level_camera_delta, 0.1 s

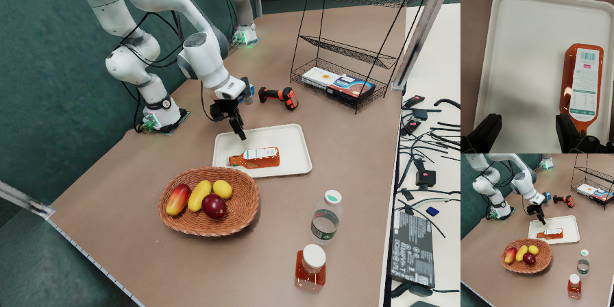R -64 528 593, 21 98 -1, 9 -3 -100, 68. Camera 635, -16 73 67, 98 21 0

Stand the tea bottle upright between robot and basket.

R506515458503507500501
